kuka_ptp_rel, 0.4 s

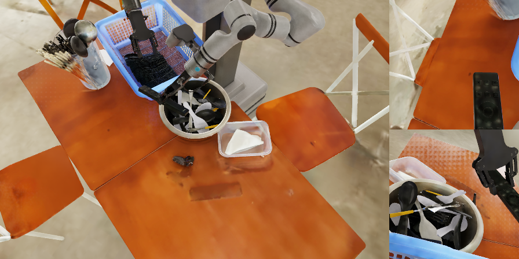R joints 42 112 -103 -115 -130 -80 148, 317 96 220, 27 72 -64, 94 -6 32, 56. L joints -7 -70 77 112 103 74 -127, 396 293 227, 58 -29 -76, -81 -27 -52, 34. Camera 629 697 916, -30 -33 -89, -75 66 0

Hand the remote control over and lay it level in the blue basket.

R: PTP_REL {A1 14.63, A2 -1.83, A3 -1.21, A4 11.27, A5 0.93, A6 3.19, A7 0.00}
R: GRIP(61.5)
L: PTP_REL {A1 -0.10, A2 -0.93, A3 -0.85, A4 -0.07, A5 0.46, A6 1.16, A7 0.28}
L: GRIP(0.0)
